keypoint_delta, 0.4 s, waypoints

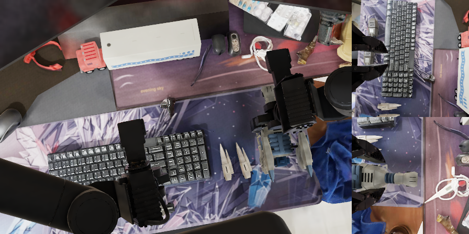R 234 1031 189, 0 100 0, 99 0 16, 63. L -66 965 64, -4 98 20, 98 0 20, 29. Camera 1088, 0 98 20, 100 0 0

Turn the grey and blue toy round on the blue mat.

R501504494541500507459500494 L500500501503500499495499496
